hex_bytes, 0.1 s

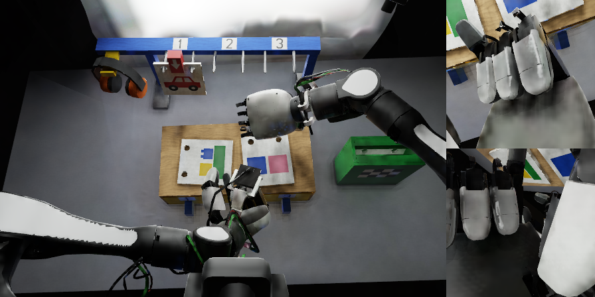R 54 724 327, -4 99 -13, 100 4 4, 47, tips 39 111 70, 42 38 76, 26 76 4, 40 74 -8, 53 73 -26. L -56 709 206, -66 43 62, 56 83 2, 27, tips 36 -100 70, 36 -46 72, 20 -73 12, 33 -72 -2, 47 -71 -16. Camera 862, -7 93 35, 100 7 0

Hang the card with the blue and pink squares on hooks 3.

80A7F77FB80080080072A8008008008008008008008008008008008008008008008027FD7F9800800800BEF800800800800800800800800800800800800800800800
